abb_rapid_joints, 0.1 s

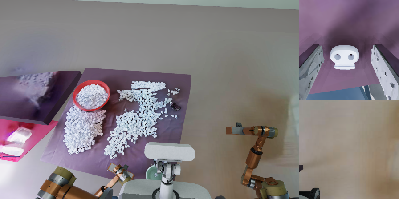R joints 157 -68 -63 -116 15 125 -3, 427 -465 163, 29 -1 -96, -1 -100 0, 84. L joints 54 101 -55 -118 18 114 -23, 144 229 18, 0 1 -100, -38 -93 -1, 36. Camera 6 54 1358, 46 3 -89, 6 -100 0
T_ROB_R: MoveAbsJ [156.9,-68.4,-62.7,-115.5,14.9,125.4,-3.1], vmax, fine, tool0;
T_ROB_R: g_MoveTo 83.7;
T_ROB_L: MoveAbsJ [54.1,101.3,-54.6,-117.5,17.9,114.1,-22.5], vmax, fine, tool0;
T_ROB_L: g_MoveTo 36.2;

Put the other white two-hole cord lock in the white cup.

T_ROB_L: MoveAbsJ [54.7,100.6,-54.7,-117.5,17.4,113.0,-22.9], vmax, fine, tool0;
T_ROB_L: g_MoveTo 35.7;
